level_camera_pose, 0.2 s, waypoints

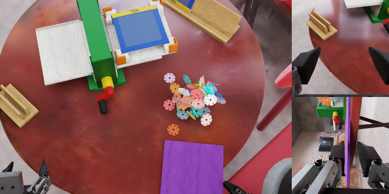R 219 971 171, -77 -1 64, -1 100 0, 21. L -274 818 194, -8 53 85, 100 0 9, 74. Camera 971, 0 91 41, 100 0 0
R555743293423499564499600500021 L431705299492553585600500509074

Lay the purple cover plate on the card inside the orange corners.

R553742294424499564498600500020 L432704299492553584600500509074
